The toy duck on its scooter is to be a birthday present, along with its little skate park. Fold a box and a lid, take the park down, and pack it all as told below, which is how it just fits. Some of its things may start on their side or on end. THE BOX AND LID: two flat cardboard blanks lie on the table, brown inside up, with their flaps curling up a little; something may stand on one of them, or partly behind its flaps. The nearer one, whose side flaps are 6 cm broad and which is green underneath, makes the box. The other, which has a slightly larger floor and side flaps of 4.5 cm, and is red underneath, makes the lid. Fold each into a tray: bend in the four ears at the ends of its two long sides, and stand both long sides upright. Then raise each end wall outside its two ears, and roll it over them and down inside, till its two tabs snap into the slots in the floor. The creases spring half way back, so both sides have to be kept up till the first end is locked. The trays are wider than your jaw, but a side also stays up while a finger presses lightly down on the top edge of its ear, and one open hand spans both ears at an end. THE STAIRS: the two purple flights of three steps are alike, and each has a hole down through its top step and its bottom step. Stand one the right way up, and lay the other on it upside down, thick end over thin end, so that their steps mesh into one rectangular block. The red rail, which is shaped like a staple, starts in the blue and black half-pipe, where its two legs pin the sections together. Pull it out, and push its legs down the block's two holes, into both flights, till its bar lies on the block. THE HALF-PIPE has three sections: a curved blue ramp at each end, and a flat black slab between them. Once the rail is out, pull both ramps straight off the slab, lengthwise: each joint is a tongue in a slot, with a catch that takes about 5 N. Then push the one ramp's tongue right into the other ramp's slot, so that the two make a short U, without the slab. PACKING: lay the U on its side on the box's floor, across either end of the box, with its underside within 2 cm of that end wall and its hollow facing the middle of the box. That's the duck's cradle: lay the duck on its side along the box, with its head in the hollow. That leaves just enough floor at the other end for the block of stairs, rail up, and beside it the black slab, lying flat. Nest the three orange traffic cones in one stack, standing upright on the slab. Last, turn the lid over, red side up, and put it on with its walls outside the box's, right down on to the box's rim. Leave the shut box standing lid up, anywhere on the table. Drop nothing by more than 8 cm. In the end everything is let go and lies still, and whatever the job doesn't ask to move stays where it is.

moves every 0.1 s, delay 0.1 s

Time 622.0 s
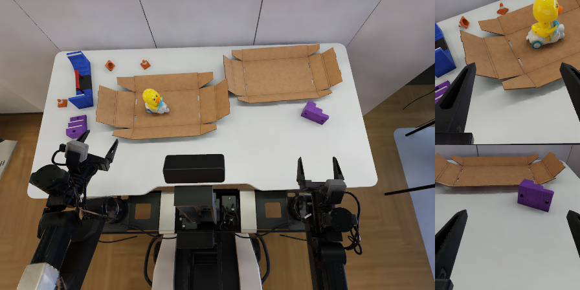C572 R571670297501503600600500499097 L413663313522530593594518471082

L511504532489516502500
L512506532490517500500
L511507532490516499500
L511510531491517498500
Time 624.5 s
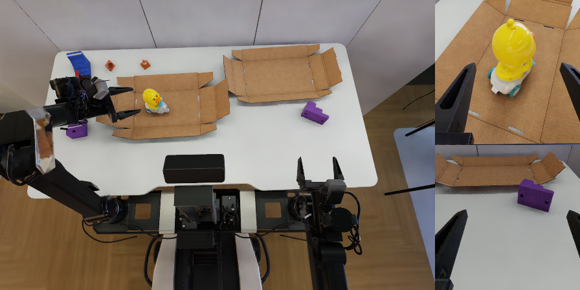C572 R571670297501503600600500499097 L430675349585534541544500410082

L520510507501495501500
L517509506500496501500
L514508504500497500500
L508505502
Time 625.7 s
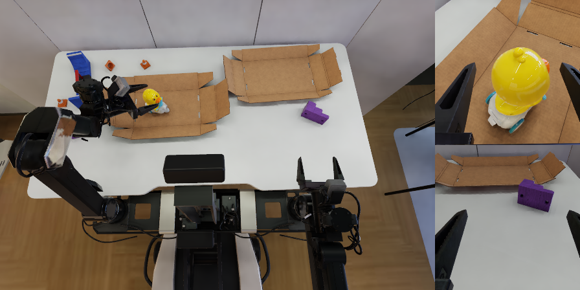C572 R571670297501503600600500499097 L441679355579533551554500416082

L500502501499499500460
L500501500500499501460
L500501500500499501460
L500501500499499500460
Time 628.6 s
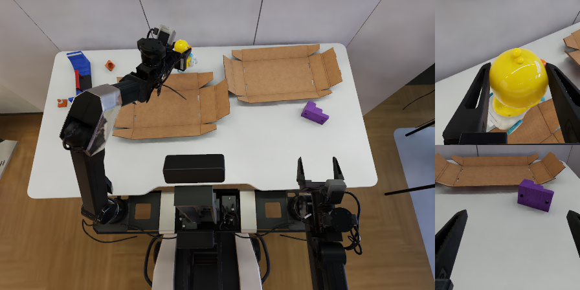C572 R571670297501503600600500499097 L468664395538536585592499460052

L521501521501494499490
L514507515501495499490
L509512511501495499490
L507511508502495499490
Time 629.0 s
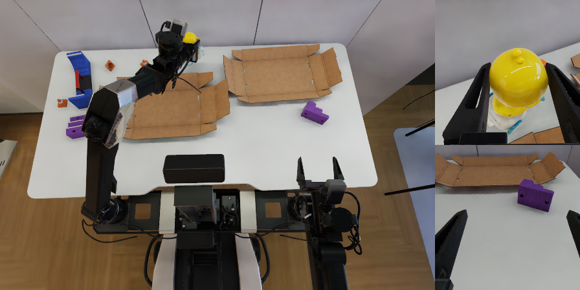C572 R571670297501503600600500499097 L473666402529536589595500469052

L507509506502496499490
L506505505501497499490
L505502505502498498490
L504502505502498498490
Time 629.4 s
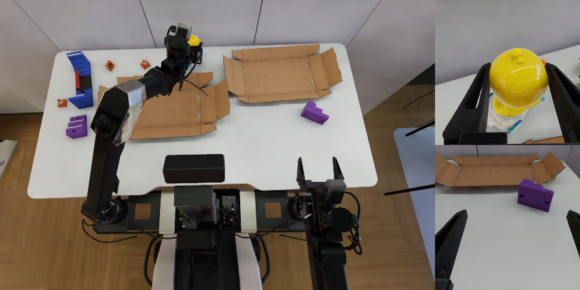C572 R571670297501503600600500499097 L475672404524536590597500474052

L504501505502497498490
L505501504502497499490
L505501503
L504498502
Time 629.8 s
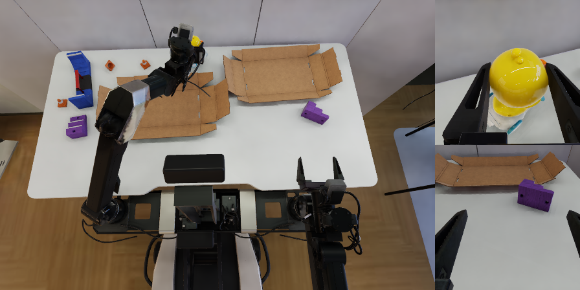C572 R571670297501503600600500499097 L476674405521535591597500477052

L502495502
L501493502
L501493502
L501493502
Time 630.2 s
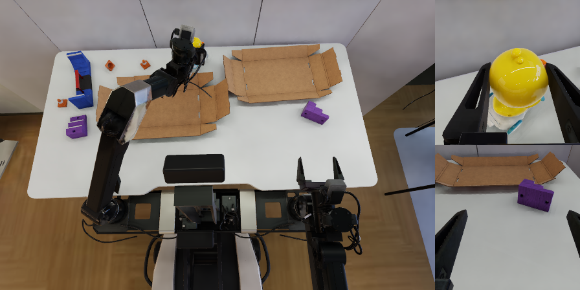C572 R571670297501503600600500499097 L476675405521536591597500477052

L501495501
L500497501
L500498501
hold
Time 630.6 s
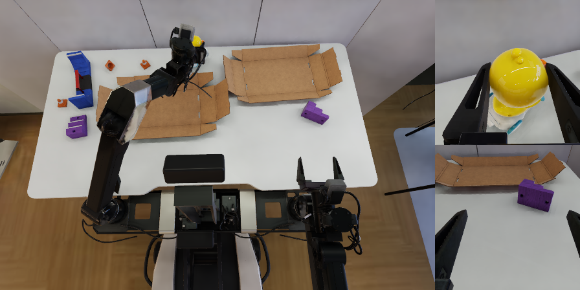C572 R571670297501503600600500499097 L476674406521534591597500477052

hold
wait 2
L500506500
L501510499499499500490
L500513499
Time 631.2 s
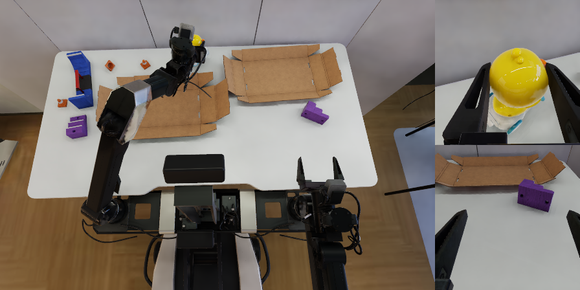C572 R571670297501503600600500499097 L476673406521533592597499478052

L501514498
L501513498499499501490
L501509499
L502508499
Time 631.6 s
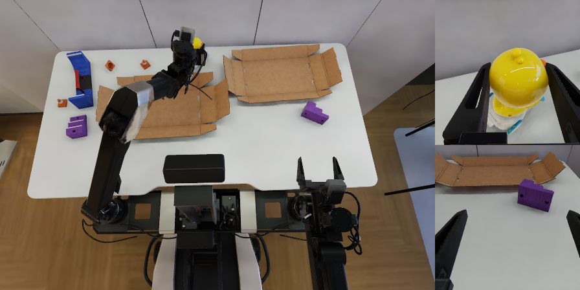C572 R571670297501503600600500499097 L476677406520534592598499479052

L501509499
L500510499
L500508499499500501520
L500505499499500501520
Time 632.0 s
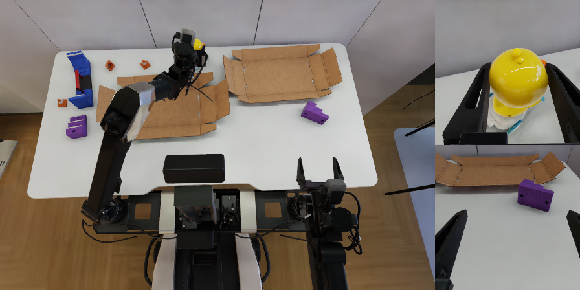C572 R571670297501503600600500499097 L477679406520534592598499479053

L500503499499500500516
L500503499
L500503499
L500503499
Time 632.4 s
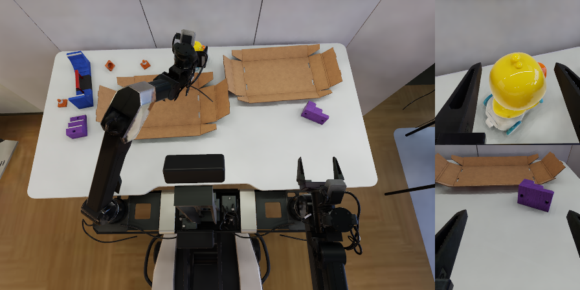C572 R571670297501503600600500499097 L477679406520534592598499480071

L500503499
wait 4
L497496486
L494491472
L492484464
L490481464502502503500
L487486464502504507500
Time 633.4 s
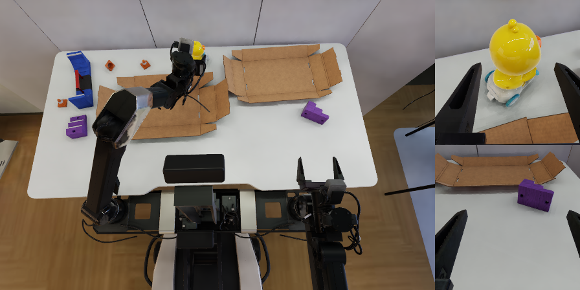C572 R571670297501503600600500499097 L475679396520536591598500479071

L488492472501503507500
L487494472501505509500
L486497468502507513500
L490497476501504509500
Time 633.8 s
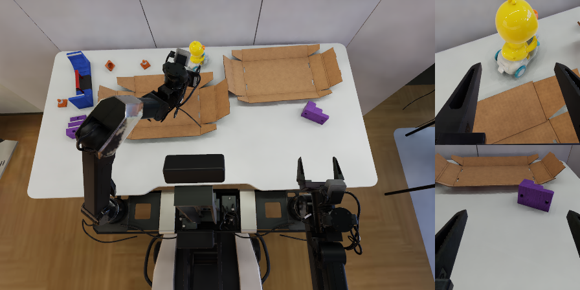C572 R571670297501503600600500499097 L470678384520538590595514473071

L490498476501505509460
L486500471501507513460
L488500477501504509469
L490498476501505509488
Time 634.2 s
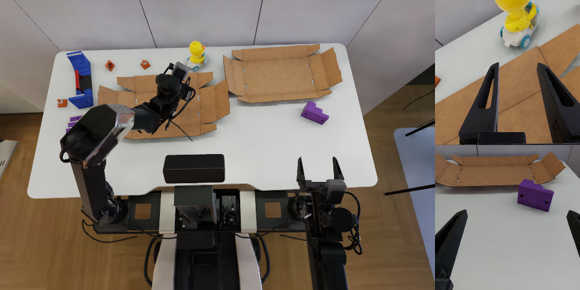C572 R571670297501503600600500499097 L466679374521542588589529465033

L488499471502507513500
L490500477501505509500
L489499477501504509500
L486500472502506513500
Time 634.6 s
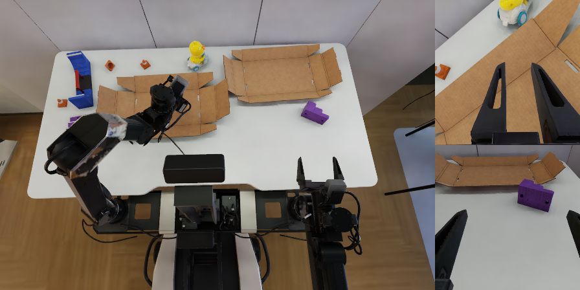C572 R571670297501503600600500499097 L463680364521545587581542459026

L490499477501505509500
L489499477501505509500
L486500472502506513500
L489501477501504509500
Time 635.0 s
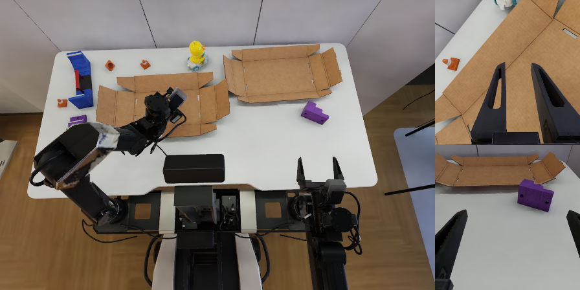C572 R571670297501503600600500499097 L458681355521547586569555453026

L489500476501505509500
L486501471501507514500
L489501477500505510500
L489499477501505509500
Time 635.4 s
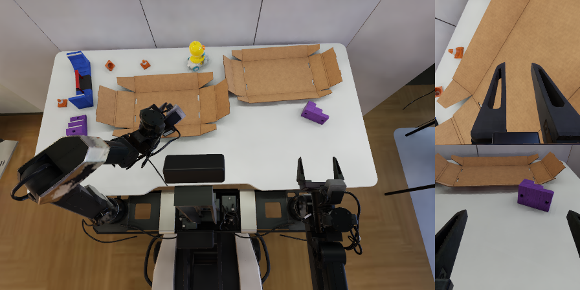C572 R571670297501503600600500499097 L454683345519551584555565448026

L486501472502506513500
L489501477501505509500
L490500476501505509500
L487502471501506513500
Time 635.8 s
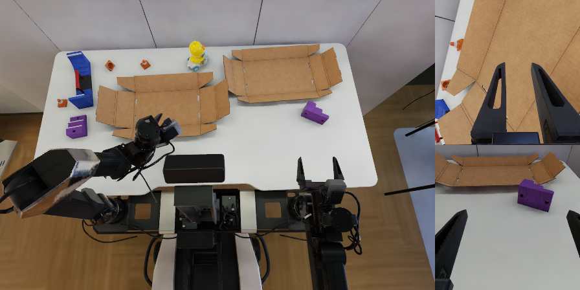C572 R571670297501503600600500499097 L450684335517553583541573445026

L490502477500505510500
L491500480501505508500
L490500480502505509500
L490502478501505509500
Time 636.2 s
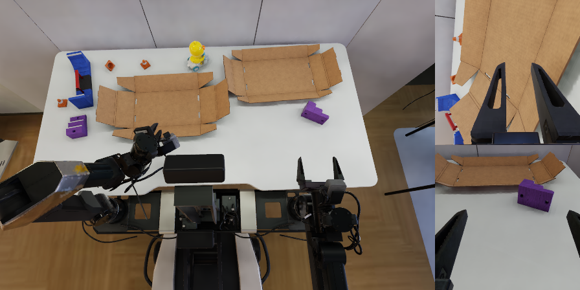C572 R571670297501503600600500499097 L447685326515555582526578443026

L494500485500504506500
L496502489500503505500
L496503491501503505500
L496505491501503505500
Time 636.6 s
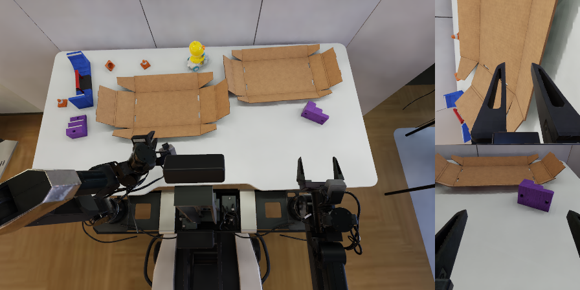C572 R571670297501503600600500499097 L444687321514557581515580442026

L496504493501502504500
L497503494500502504500
L497503494500502504500
L497503494501502504500
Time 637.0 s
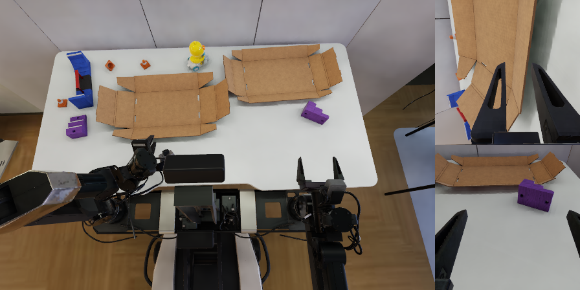C572 R571670297501503600600500499097 L443689318513557581509581441026

L497503494501502503500
L498501497
hold
hold
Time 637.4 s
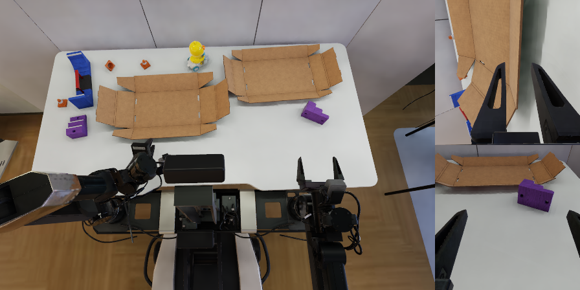C572 R571670297501503600600500499097 L442690316512558581504581441026

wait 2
L502506507
L503512513
L501513509
L499513509498499503500
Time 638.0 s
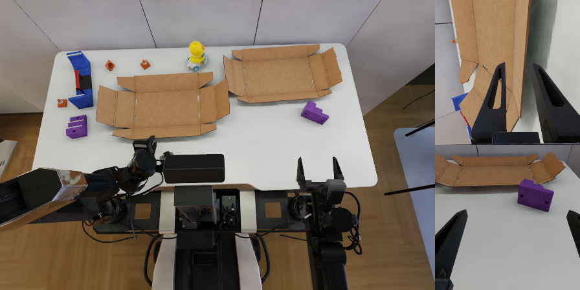C572 R571670297501503600600500499097 L443691319514556582505582443026

L501511511
L501510512
L500510510
L500507506
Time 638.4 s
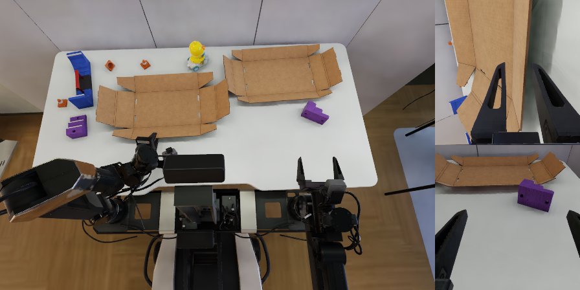C572 R571670297501503600600500499097 L444694323513557581504582443026

L500506505
L501505505
L500505507
L500506507
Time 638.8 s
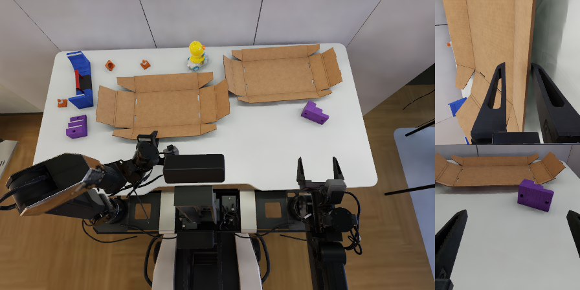C572 R571670297501503600600500499097 L444695325513557581504582442026

L500505505
L500503502499500500474
L500501502499500500474
L500500502500500500488
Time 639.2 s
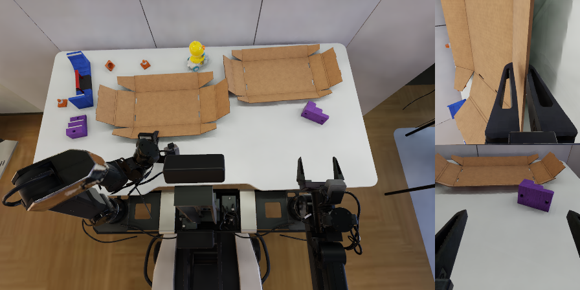C572 R571670297501503600600500499097 L444696327512557581504581442007

hold
hold
hold
R495501501496496496460 L499498485494500500498
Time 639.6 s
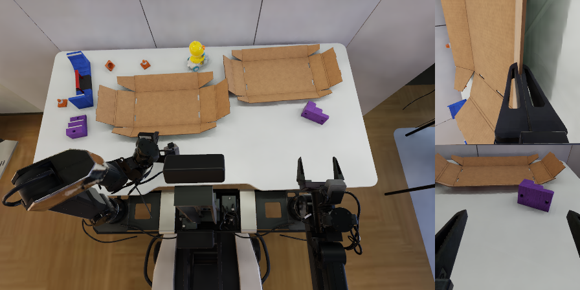C572 R571670297501503600600500499097 L444696327512557581504581442002

R490502502492492493460 L498495470488500500498
R489501502492492494460 L498494468488501500498
R488500502492491493460 L502493468486502499498
R487502503490490491460 L506493465483502499498
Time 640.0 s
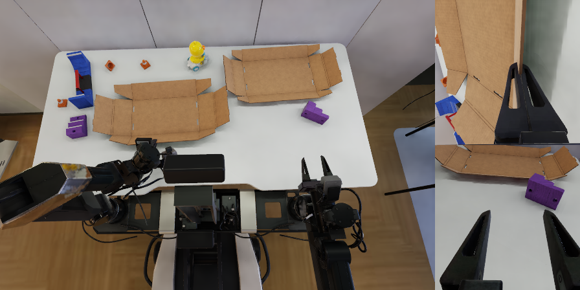C572 R568671298492512599599491509043 L443695318511568573506573431003

R491501502493492494466 L505495475489503500498
R491501502492492494481 L508495478489503500498
R486501502491488492500 L512495474484501499498
R484501504489487491500 L518495473480502500498
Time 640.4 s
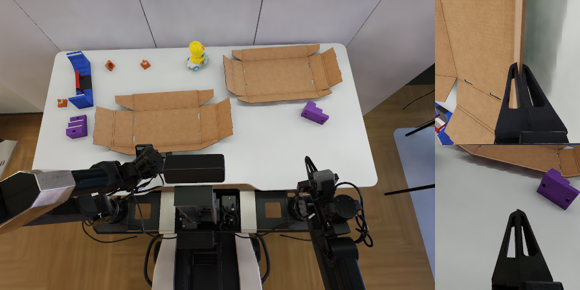C572 R564672299482524595596482523000 L446693308513580558507558419002

R483502504489486491500 L522495479481502500498
R485502504489486491500 L527496486481501500498
R485502504490486491500 L530498490481501500498
R483502503490484491500 L535499497481501500498
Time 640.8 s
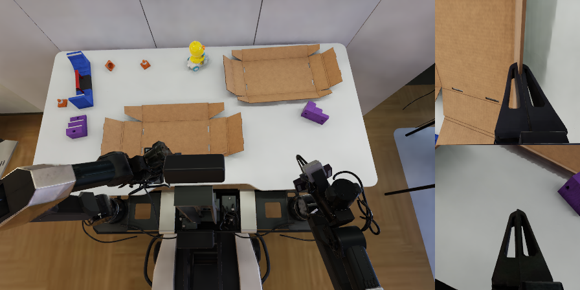C572 R557673300469540586586474544000 L455692300516593534505534406003

R483502503490485492500 L538500502481500500498
R489501502494491496500 L526501504489499501498
R490501502495491496500 L525503507490500501498
R488501502494488495500 L530504507487501501498
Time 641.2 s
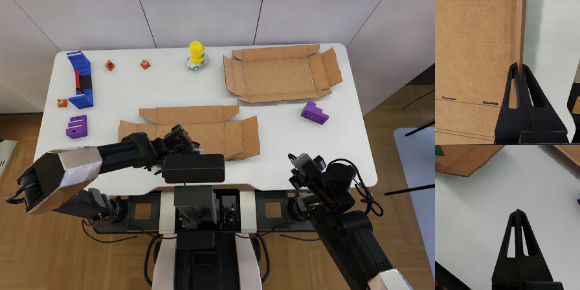C572 R552674301459552575574471560000 L467691300517597514504513401002

R489501503493490496500 L529504509489500500498
R489501504492490496500 L516505505494500501498
R485502503492485494500 L504503501
R483502504491484494500
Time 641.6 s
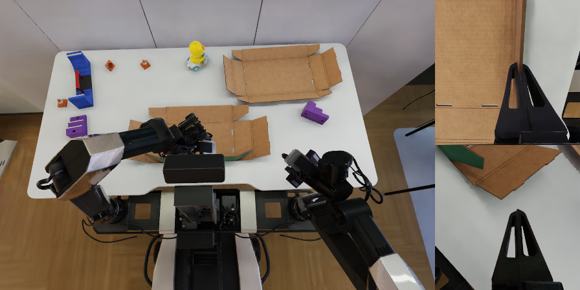C572 R547675301452562562561472574000 L475692302518598503504502400003

R481502503490483495500
R481502504491482496500
R481502504491482496500
R482503504490483497500
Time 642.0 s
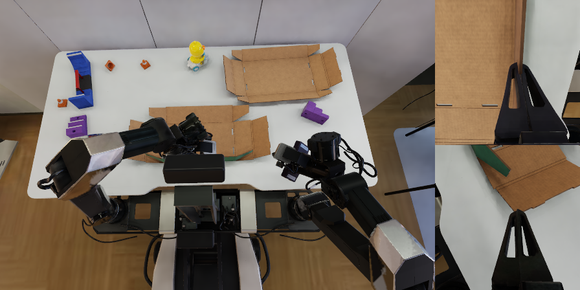C572 R539676302444572542539478590000 L475692302518598503504502400003

R481502504490482498500
R482502504491484499500
R484502504493487499500
R487502503494489499500
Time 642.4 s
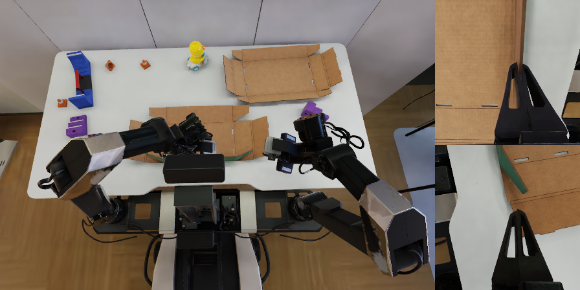C572 R532677303440577519516488598000 L475692302518598502504502400003

R492500502496494500500
R494500502497495501500
R493500501497494501500
R492501502496494500500
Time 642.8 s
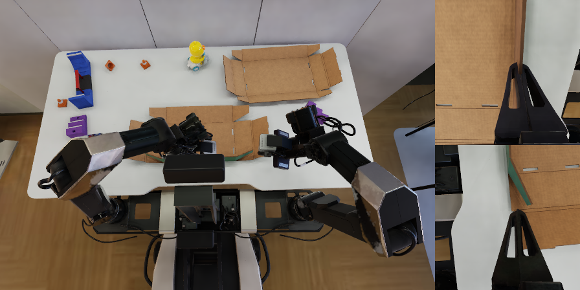C572 R529678303438578509506494600000 L475692302518598502504502400002

R492501502496493500500
R491500502497493501500
R493500502497495501500
R497500501499497500500
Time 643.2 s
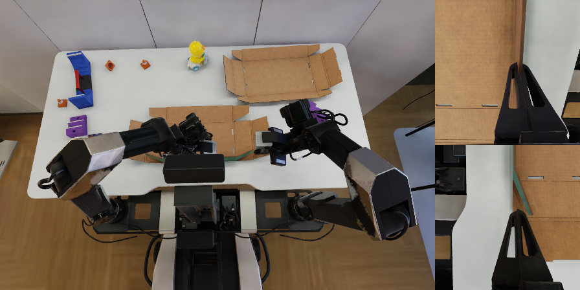C572 R526678304438578500498498600000 L475692302518598502504502400002

hold
hold
hold
R501511498
R504523496500501500500
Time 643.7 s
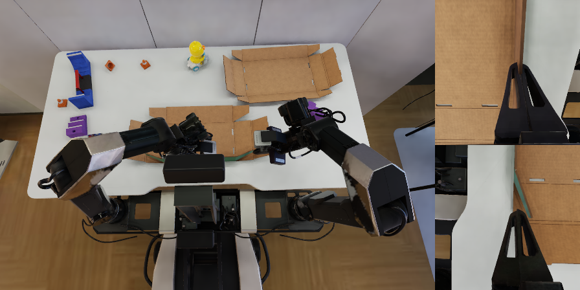C572 R526678304438578499496498600000 L475692302518598502504502400002

R499534495
R493538496
R492531496
R494517505
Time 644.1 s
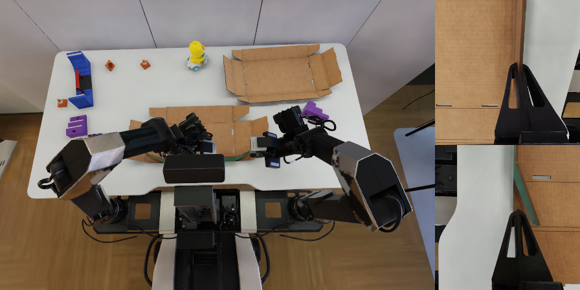C572 R524689304437578500497498600000 L475692302518598502504502400002

R494506516
R490501523
R487500523
R483500519
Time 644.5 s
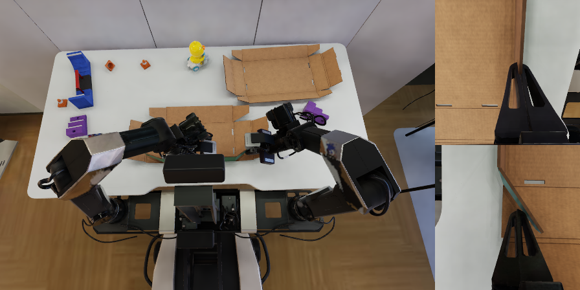C572 R521692309438578498496500600000 L475692302518598502504502400002

R480500515
R494483512
R509466512
R515471524
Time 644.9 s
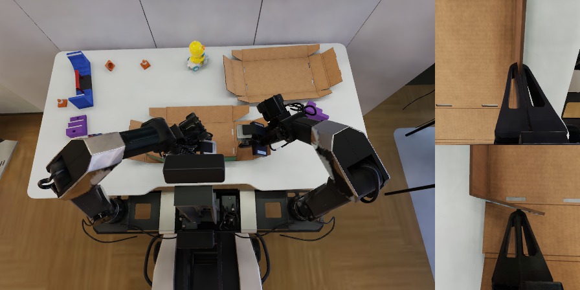C572 R517689313439579497495501600000 L475692302518598502504502400002

R514485535
R513499534
R513501534
R513500535
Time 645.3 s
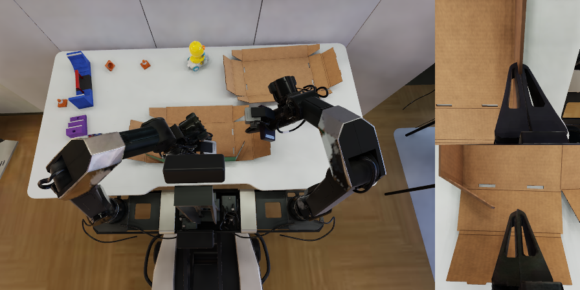C572 R522683325438578498495499600000 L475692302518598502504502400002

R512500534
R513501534
R513500536
R513500534
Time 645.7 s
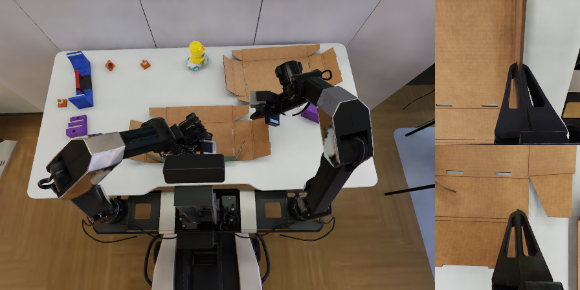C572 R526683337438578498496499600000 L475692302518598502504502400002

R512507533
R513512533
R510513525
R506522513
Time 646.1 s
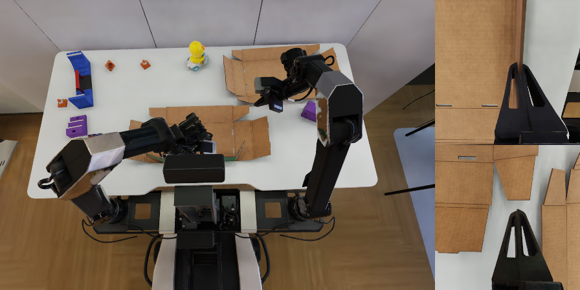C572 R530686350438578498496499600000 L475692302518598502504502400002

R502531504
R501526499
R501519497
R501511498
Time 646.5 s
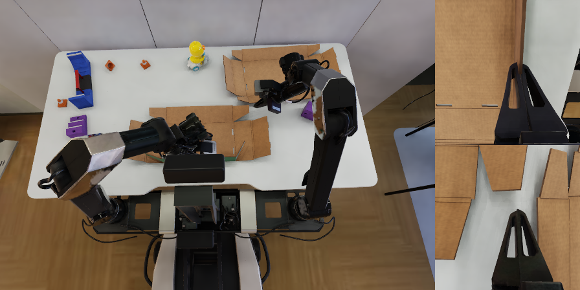C572 R531695352438578498496499600000 L475692302518598502504502400002

R492507497
R483506496
R477505494
R477505493
